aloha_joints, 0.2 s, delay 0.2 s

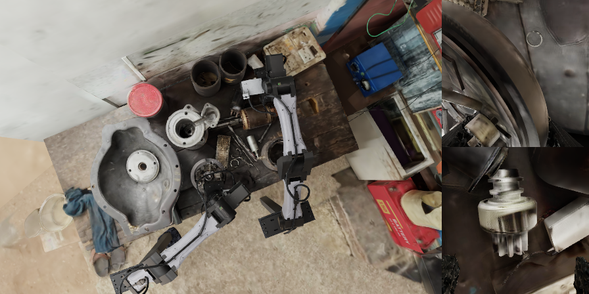R joints -12 136 130 -68 -8 -94, 521 -390 113, 29 8 -95, 95 -12 28, 76. L joints -69 129 120 -80 -24 33, 226 -76 118, 38 14 -91, -91 23 -34, 44. Camera 292 -147 1404, 5 -1 -100, -35 -94 0
[-1.197, 2.260, 2.088, -1.391, -0.416, 0.570, 0.47, -0.203, 2.370, 2.265, -1.186, -0.139, -1.647, 0.81]

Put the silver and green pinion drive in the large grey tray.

[-1.204, 2.205, 2.099, -1.411, -0.465, 0.574, 0.00, -0.198, 2.388, 2.215, -1.150, -0.162, -1.696, 0.82]
